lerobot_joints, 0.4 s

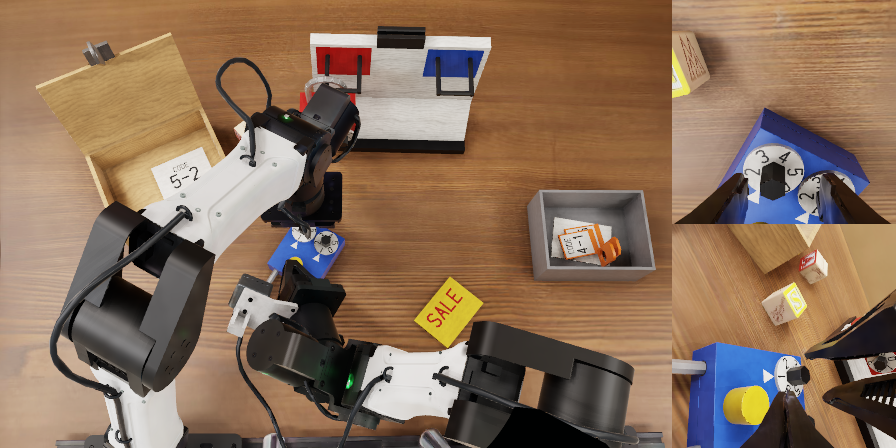R joints 71 108 41 26 47 -26, 243 85 78, 86 25 -44, 51 -40 76, 0. L joints -30 113 79 -54 -1 -28, 320 67 64, 4 -2 -100, -3 -100 2, 32. Camera 12 24 910, 33 0 -94, -2 -100 -1
{"right_j1.pos": 71.4, "right_j2.pos": 107.8, "right_j3.pos": 40.8, "right_j4.pos": 26.0, "right_j5.pos": 47.4, "right_j6.pos": -26.1, "right_grip.pos": 0, "left_j1.pos": -30.0, "left_j2.pos": 112.6, "left_j3.pos": 78.6, "left_j4.pos": -53.8, "left_j5.pos": -0.7, "left_j6.pos": -28.2, "left_grip.pos": 35}

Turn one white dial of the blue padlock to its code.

{"right_j1.pos": 71.4, "right_j2.pos": 107.8, "right_j3.pos": 40.8, "right_j4.pos": 26.0, "right_j5.pos": 47.4, "right_j6.pos": -26.1, "right_grip.pos": 0, "left_j1.pos": -30.2, "left_j2.pos": 113.3, "left_j3.pos": 76.8, "left_j4.pos": -53.6, "left_j5.pos": -0.6, "left_j6.pos": -27.9, "left_grip.pos": 34}
